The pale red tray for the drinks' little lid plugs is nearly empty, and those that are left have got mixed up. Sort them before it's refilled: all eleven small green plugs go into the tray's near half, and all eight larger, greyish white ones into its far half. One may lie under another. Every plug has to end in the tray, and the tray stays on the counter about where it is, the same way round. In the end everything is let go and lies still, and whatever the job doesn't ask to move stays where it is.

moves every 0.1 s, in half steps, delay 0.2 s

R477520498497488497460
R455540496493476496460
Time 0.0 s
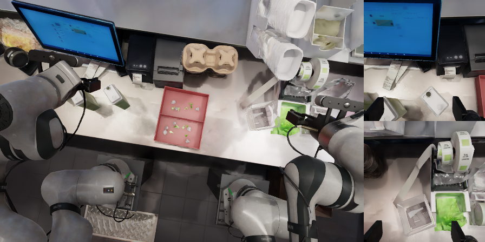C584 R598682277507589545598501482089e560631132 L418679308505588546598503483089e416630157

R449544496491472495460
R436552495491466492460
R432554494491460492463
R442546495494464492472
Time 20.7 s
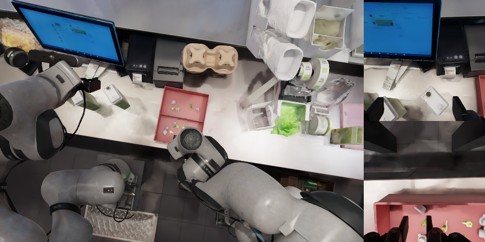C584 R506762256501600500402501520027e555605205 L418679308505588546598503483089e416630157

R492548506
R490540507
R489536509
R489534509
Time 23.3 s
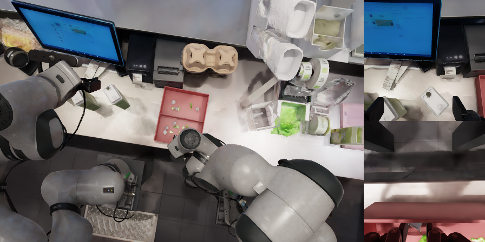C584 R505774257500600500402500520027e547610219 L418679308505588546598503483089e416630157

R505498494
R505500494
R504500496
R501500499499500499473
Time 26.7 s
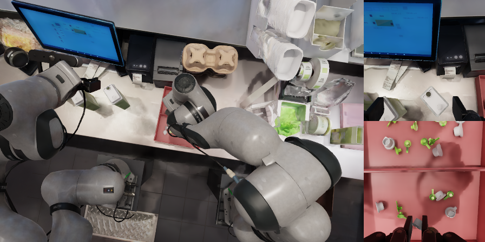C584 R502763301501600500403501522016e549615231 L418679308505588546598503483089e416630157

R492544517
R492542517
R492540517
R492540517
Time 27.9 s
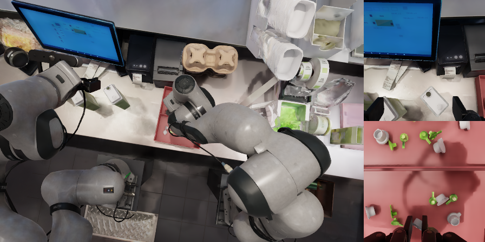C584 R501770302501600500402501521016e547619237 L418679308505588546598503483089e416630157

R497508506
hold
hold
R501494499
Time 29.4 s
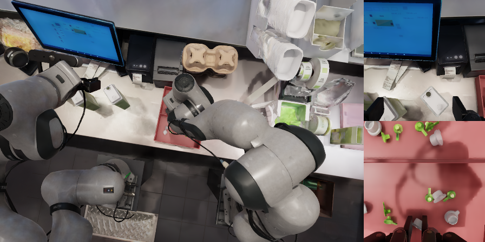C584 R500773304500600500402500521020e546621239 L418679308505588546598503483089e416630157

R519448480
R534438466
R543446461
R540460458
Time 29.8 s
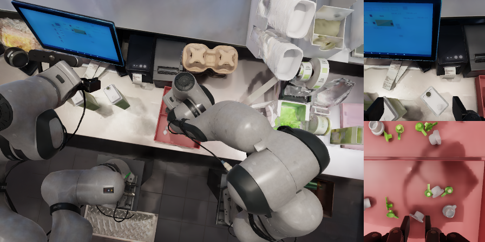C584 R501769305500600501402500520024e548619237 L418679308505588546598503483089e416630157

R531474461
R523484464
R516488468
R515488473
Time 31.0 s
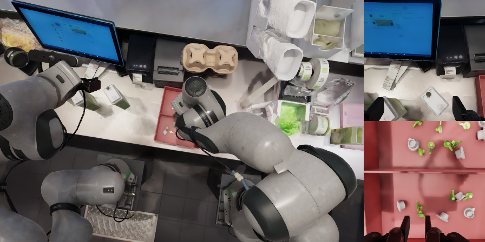C584 R510761298501600501402501520024e553612227 L418679308505588546598503483089e416630157

R498498493
R500498497
hold
hold
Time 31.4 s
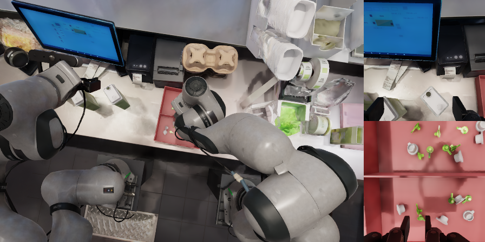C584 R510761297500600500402500521024e553612227 L418679308505588546598503483089e416630157

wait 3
R500522500
R500540500
R499552501
R497558509
R496554513504498501500
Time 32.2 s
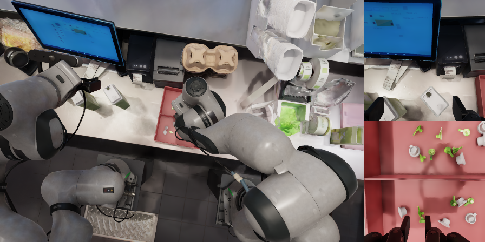C584 R510762296501600498402501521024e553612227 L418679308505588546598503483089e416630157

R498550514
R498542517506498500500
R499538516
R498536517
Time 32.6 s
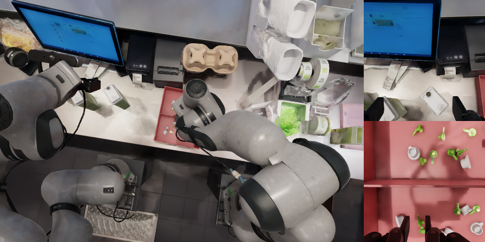C584 R510768295500600497402501520024e552614231 L418679308505588546598503483089e416630157

R498530517
R495530517
R495530517
R495526517506500500500
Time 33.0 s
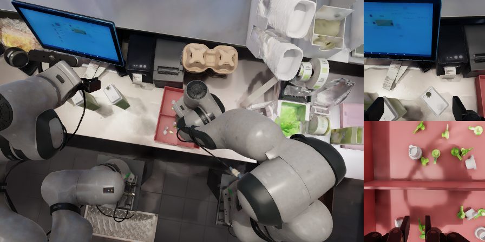C584 R511770295500600497402501520024e551615233 L418679308505588546598503483089e416630157

R495522517506500500500
R493520519506500500500
R493516519506500500500
R493516519506500500500
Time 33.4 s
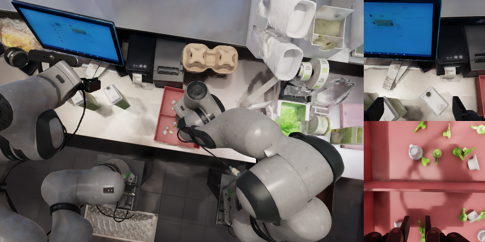C584 R511772294500600497402500520024e551616234 L418679308505588546598503483089e416630157

R493516519506500500500
R493516516
R495512511
R493506507
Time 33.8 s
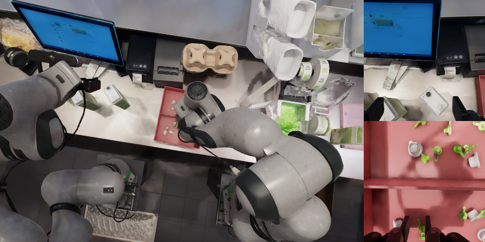C584 R511773296500600499402500519024e551617235 L418679308505588546598503483089e416630157

R494502503
R497498500
hold
R501496499
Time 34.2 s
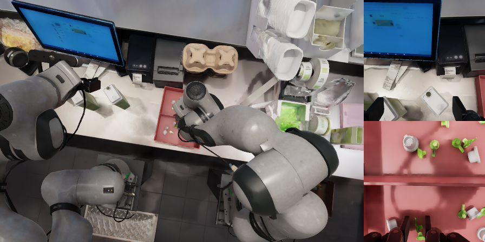C584 R510774297500600500402500520024e550618237 L418679308505588546598503483089e416630157

R501496499
R501496499
R501496499
R501496499
R501496499
R501496499
R501496499
R501496499500500500476
R503498497500500500476
R503498497500500500479
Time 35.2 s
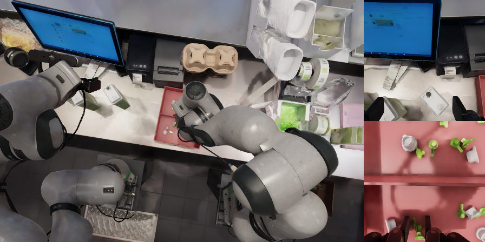C584 R510774297500600500402500520023e550618237 L418679308505588546598503483089e416630157

R503500497500500500489
R503500497500500500492
R503500497500500500492
R503500497500500500492
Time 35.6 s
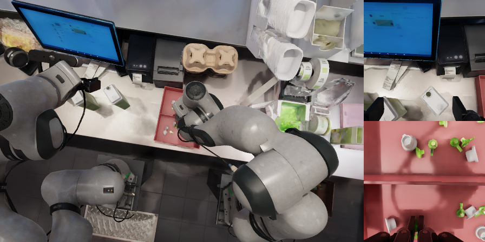C584 R510774297500600500402500520008e550618236 L418679308505588546598503483089e416630157

R503500497
R503500497
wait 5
R500462500
R500422500
R488396478
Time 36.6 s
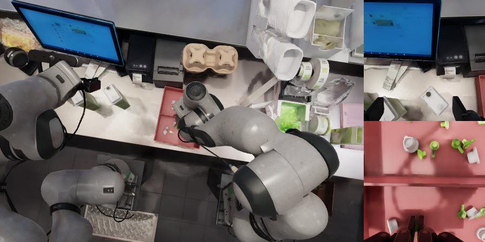C584 R510774297500600500402500520008e551617234 L418679308505588546598503483089e416630157

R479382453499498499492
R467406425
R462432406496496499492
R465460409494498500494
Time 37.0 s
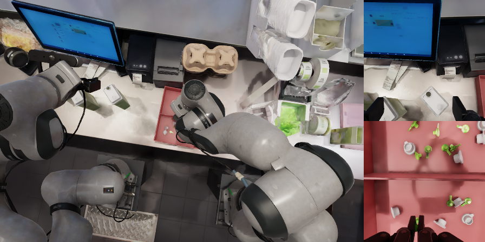C584 R508761296500600502402500519007e553612227 L418679308505588546598503483089e416630157

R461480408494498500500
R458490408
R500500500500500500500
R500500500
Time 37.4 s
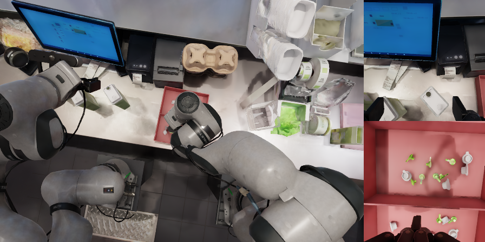C584 R502755282501600502401500516000e554607216 L418679308505588546598503483089e416630157

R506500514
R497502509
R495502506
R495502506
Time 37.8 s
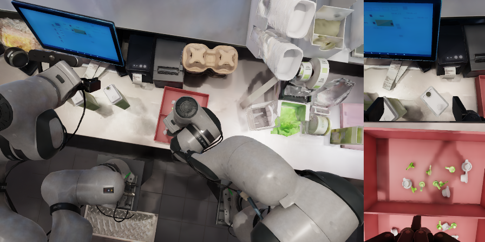C584 R502755282501600502401501517000e554607214 L418679308505588546598503483089e416630157

R502504532499498501526
R510506553499500501526
R515508569496500502523
R509510563496500502514
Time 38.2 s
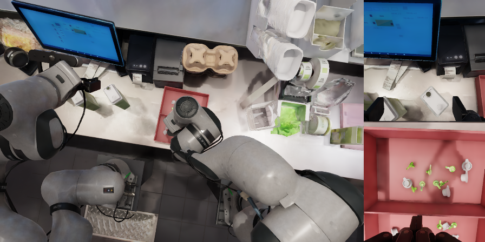C584 R503754283501600502402500517008e555607215 L418679308505588546598503483089e416630157

R504522554494498500505
R500528541494498500500
R497532535494498500500
R497530533494496500500
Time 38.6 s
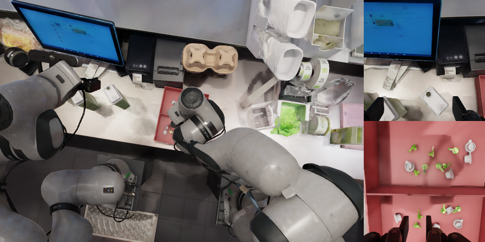C584 R506755290500600503402500520026e555608218 L418679308505588546598503483089e416630157

R497528533494496500500
R497526533
R495524531
R495524531
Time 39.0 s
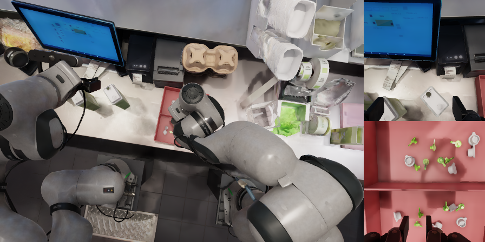C584 R507758293501600501402500520026e554610222 L418679308505588546598503483089e416630157

R495522528
R494518524
R492516520
R492512517
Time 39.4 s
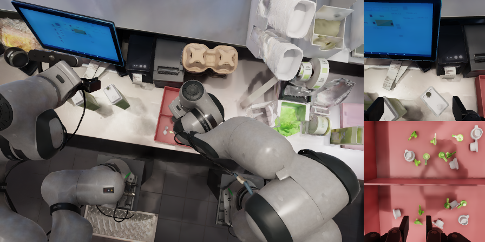C584 R508760295501600501402501520026e554611225 L418679308505588546598503483089e416630157

R493510516
R493510516
R493510516
R493510513
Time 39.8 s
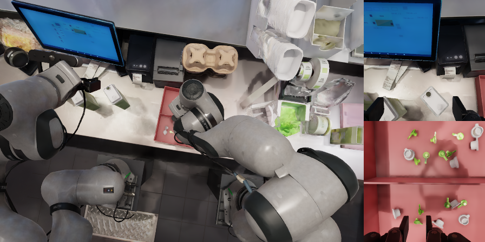C584 R507760295501600501402501520026e553611226 L418679308505588546598503483089e416630157

R495508509
R496506504
hold
hold
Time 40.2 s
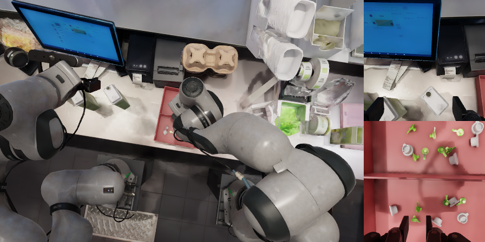C584 R507761297500600500402500518026e553612228 L418679308505588546598503483089e416630157

R500496497
R500496497
R500496497
R500496497
R501496496
R501496496
R503496497
R503496497
R506512497
R508528494
R508542494
R507552496
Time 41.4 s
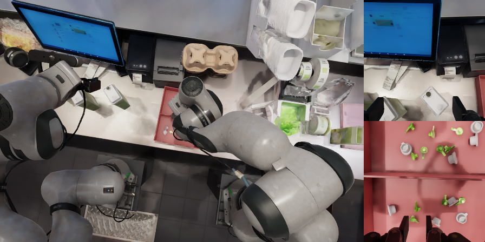C584 R507762297500600500402500518026e553613229 L418679308505588546598503483089e416630157

R506552500
R506548500
R503540500
R501534501
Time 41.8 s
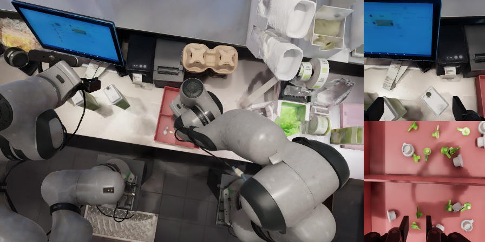C584 R507766296500600499401500517026e552614231 L418679308505588546598503483089e416630157

R501532501
R501528501
R500528503
R499528501
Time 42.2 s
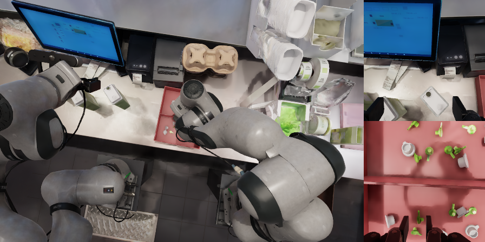C584 R508770296500600499401500517026e552616234 L418679308505588546598503483089e416630157

R499524501
R497520503
R497516503
R497514503
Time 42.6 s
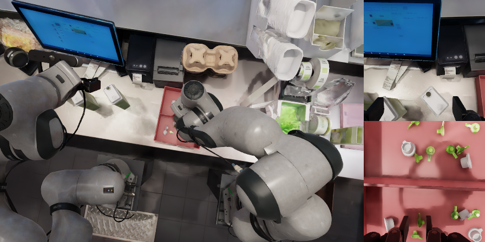C584 R508772296500600499401500517026e551617235 L418679308505588546598503483089e416630157

R497514503
R497514503
R497512503
R496508502
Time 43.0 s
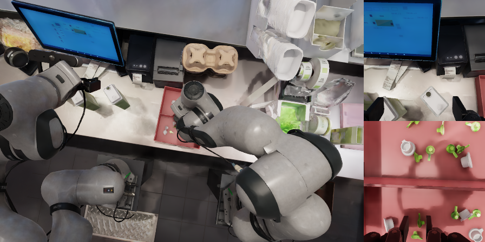C584 R508772296500600499402500517026e551617236 L418679308505588546598503483089e416630157

R496504502
hold
R499498504
hold
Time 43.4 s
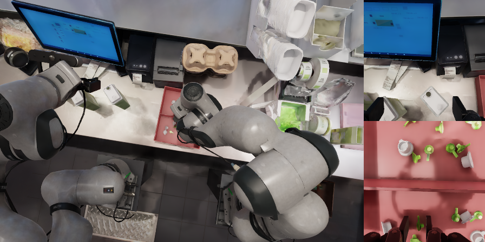C584 R508774296500600500402500518026e550618236 L418679308505588546598503483089e416630157

hold
hold
hold
hold
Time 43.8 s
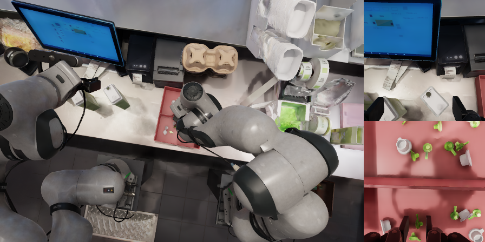C584 R508774297500600500402500518026e550618236 L418679308505588546598503483089e416630157

R501502499499502501474
R501502499499502501474
R501502499500502500477
R501500499500502500487
R501500499500502500493
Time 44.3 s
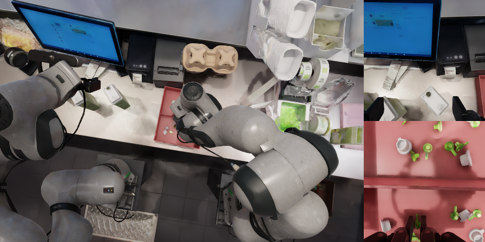C584 R508774296500600500402500518011e550618237 L418679308505588546598503483089e416630157

R501500499500500500493
R501462499500500500493
R501422499500498500493
R492394479500492500493
R485374458497488500493
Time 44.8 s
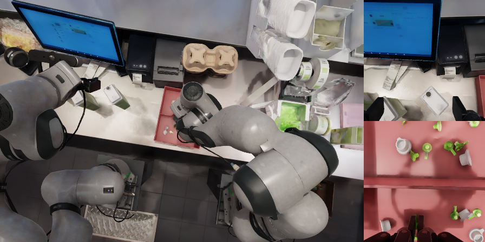C584 R508773297500600500402500519007e551617235 L418679308505588546598503483089e416630157

R474394429497484500493
R473420406497482500493
R480448404499482499493
R482470400497484497493
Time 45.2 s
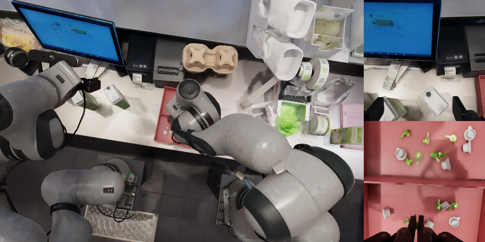C584 R502759294499600501401499515007e553612226 L418679308505588546598503483089e416630157

R477480399497484497493
R477484407497486500493
R473492406497486500493
R470500406500486500493
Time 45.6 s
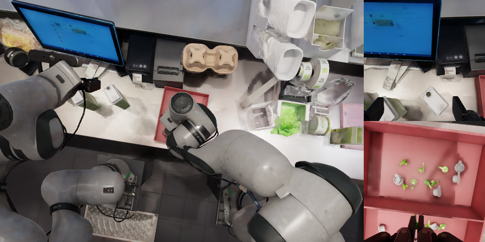C584 R497755282500600500400500508007e553608218 L418679308505588546598503483089e416630157

R472502416500488500493
R472522422501488501493
R475536433501488501493
R481544441501490501493
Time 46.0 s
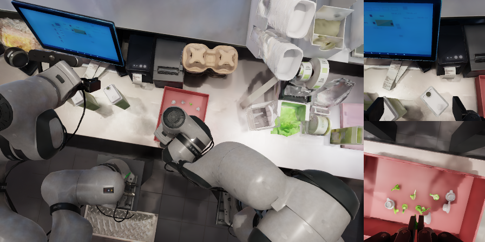C584 R492757270500600499400500500007e552608214 L418679308505588546598503483089e416630157

R488536461501492501493
R494538478
R497538489
R500538494
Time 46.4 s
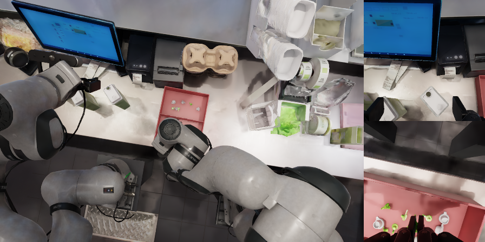C584 R489762263500600499400500496007e550608216 L418679308505588546598503483089e416630157

R500538494501496501493
R500532494
R497528494
R496524496
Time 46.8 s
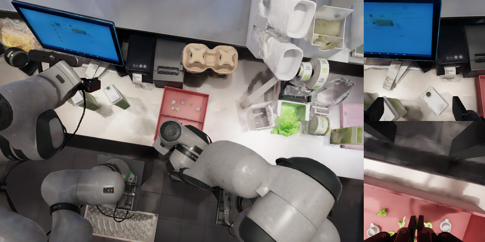C584 R489767262500600499400500495007e548610220 L418679308505588546598503483089e416630157

R494520497
R494520497
R494516500
R493510502
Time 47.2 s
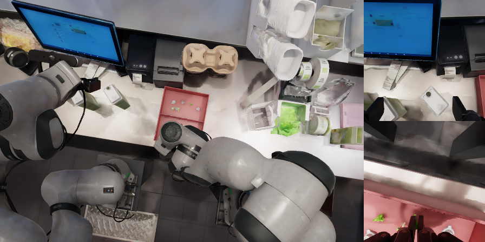C584 R489771262500600499400500494007e546612223 L418679308505588546598503483089e416630157

R493504502
R493502502
R493500502
R493500502
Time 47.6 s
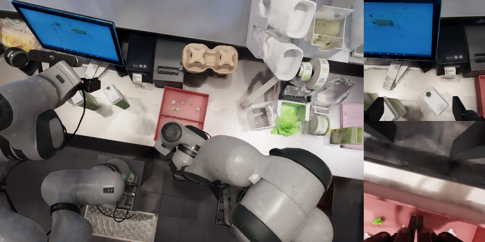C584 R489772261500600499400500494007e546613225 L418679308505588546598503483089e416630157

R494500500
hold
hold
hold
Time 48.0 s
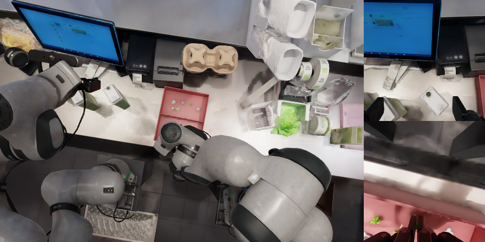C584 R489772262500600500400500494007e545613225 L418679308505588546598503483089e416630157

hold
R500500500499500499524
R500498500499500499524
R500480500499500499523
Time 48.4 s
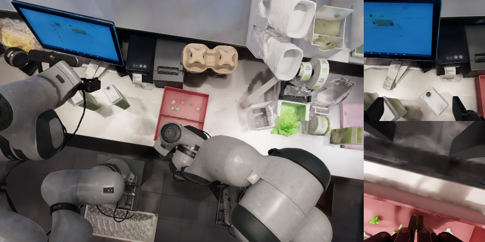C584 R489772262500600500400500494008e545613225 L418679308505588546598503483089e416630157

R501464499499500499514
R506444522507500498505
R514426549516498498500
R520434557518498498500
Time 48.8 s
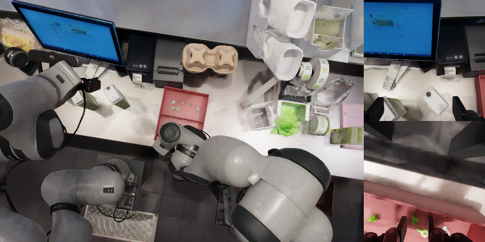C584 R487771262499600501400499494032e546613224 L418679308505588546598503483089e416630157

R526448554518498498500
R527466542515500495500
R524478530511500497500
R516484524508500497500
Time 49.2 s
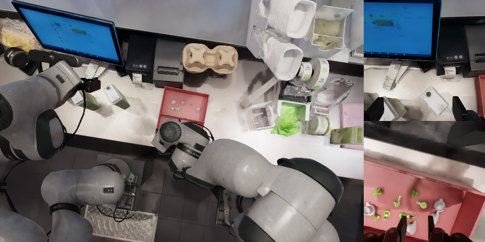C584 R487763270497600509400498493032e548610220 L418679308505588546598503483089e416630157

R512484522508500497500
R508484521508500500500
R506484520508502500500
R506484517508502500500
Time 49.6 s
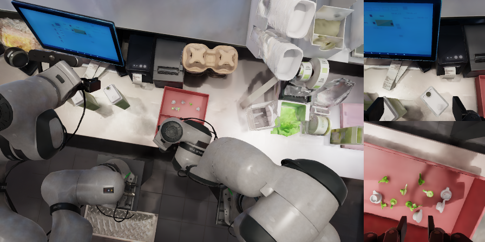C584 R489762274499599514400500492032e549610219 L418679308505588546598503483089e416630157

R505486510506500500500
R503486506
R503488503
R504488501
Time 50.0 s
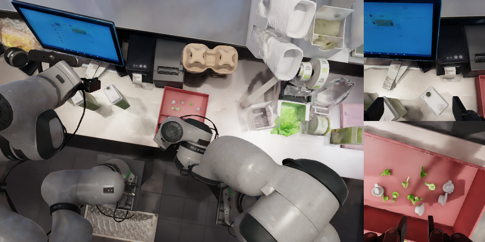C584 R489761276499599516400500493032e549610219 L418679308505588546598503483089e416630157

R504488501
R504488501
R504490501
R504492498
R507496496
R508500494
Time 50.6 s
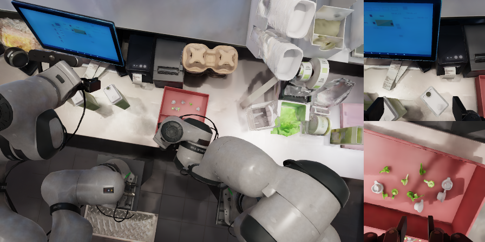C584 R489760277498599517400500493032e550609219 L418679308505588546598503483089e416630157

R508502494
R504502496
hold
hold
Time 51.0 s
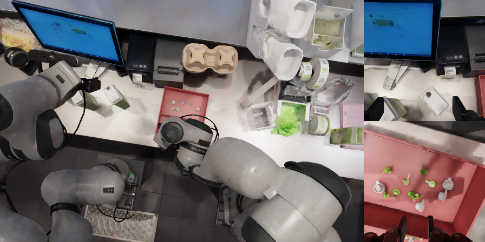C584 R490760277499599517400500493032e550609218 L418679308505588546598503483089e416630157

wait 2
R499522504
R497538509
R495552511
R488558510
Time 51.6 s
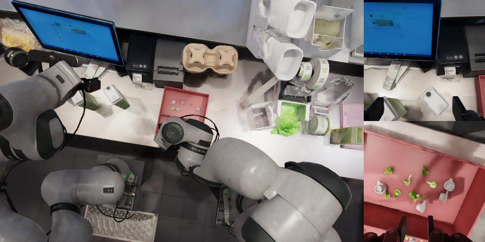C584 R490760277499598517400501492032e550609219 L418679308505588546598503483089e416630157

R482554510
R479548513
R479542513
R481538512
